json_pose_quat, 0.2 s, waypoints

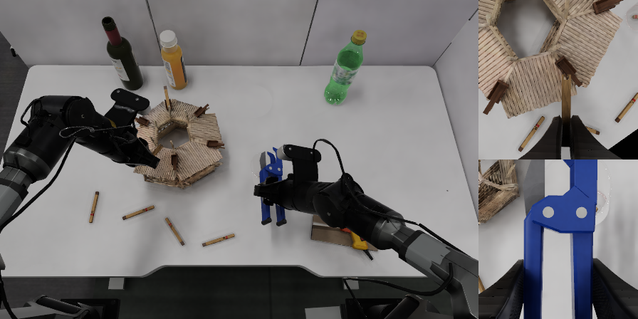R 257 -79 137, 39 40 -83, 5 -91 -42, 46. L 296 177 208, 13 -29 -95, -50 -84 19, 6. Camera -5 -8 859, 42 0 -91, 1 -100 0
{"right": {"position": [0.257, -0.079, 0.137], "rotation": [0.214, -0.957, 0.017, -0.197], "gripper": 0.046}, "left": {"position": [0.296, 0.177, 0.208], "rotation": [0.125, 0.955, -0.250, 0.103], "gripper": 0.006}}

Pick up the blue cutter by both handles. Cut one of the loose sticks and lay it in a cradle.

{"right": {"rotation": [0.214, -0.956, 0.017, -0.198]}, "left": {"position": [0.304, 0.206, 0.202], "rotation": [0.071, 0.930, -0.345, 0.106], "gripper": 0.000}}
